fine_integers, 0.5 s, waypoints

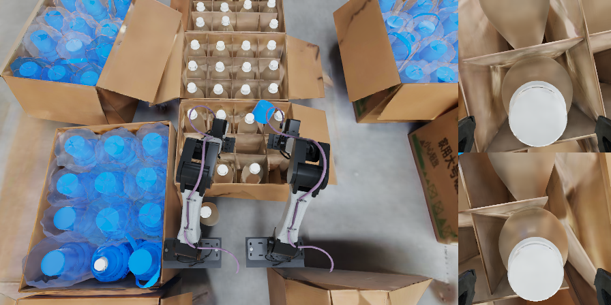R 455 -236 379, 40 -8 -91, -17 -99 1, 89. L 461 53 374, 40 -8 -91, -20 -98 0, 89. Camera 57 27 1388, 33 -1 -94, -1 -100 1
45488,-23568,37945,30201,-2516,6472,8901,46110,5297,37382,30168,-3090,6428,8877

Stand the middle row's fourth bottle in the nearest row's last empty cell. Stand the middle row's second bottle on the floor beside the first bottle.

46285,-23756,35072,30089,-2468,6863,8952,47023,4857,34674,30022,-3094,6845,8960
